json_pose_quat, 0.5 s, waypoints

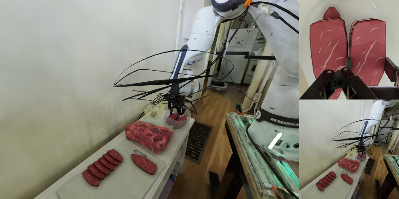R 423 -217 56, 13 -5 -99, 92 -37 14, 56. Camera 322 562 523, 33 -85 -41, -93 -36 1
{"arm": {"position": [0.423, -0.217, 0.056], "rotation": [0.057, 0.828, 0.557, 0.038], "gripper": 0.056}}

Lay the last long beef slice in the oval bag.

{"arm": {"position": [0.418, -0.212, 0.091], "rotation": [0.056, 0.827, 0.558, 0.039], "gripper": 0.067}}
